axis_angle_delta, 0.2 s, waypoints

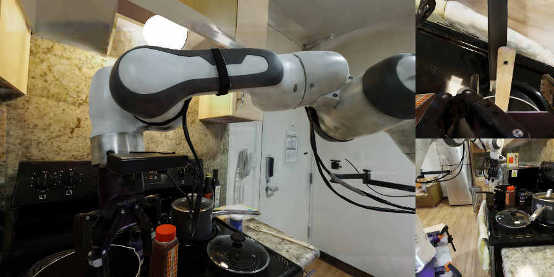R 590 301 235, -26 3 -97, 10 99 0, 74. Camera 344 506 447, 47 -88 2, -88 -47 5

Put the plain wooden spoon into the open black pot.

position: -1.0 0.1 7.5; rotation: -0.12 -0.99 -0.03 16.7; gripper: 8.8
